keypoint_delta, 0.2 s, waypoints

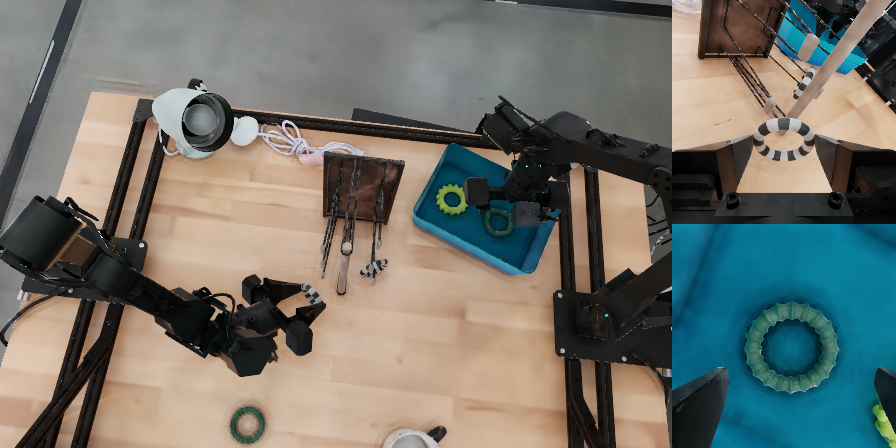R 344 860 326, 0 99 -14, -100 1 4, 79. L -34 848 150, 78 44 44, 62 -48 -62, 60. Camera 910, 2 95 33, 100 -2 0

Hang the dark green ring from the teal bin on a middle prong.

R500500500506499500497500501 L506503508476518525527479475
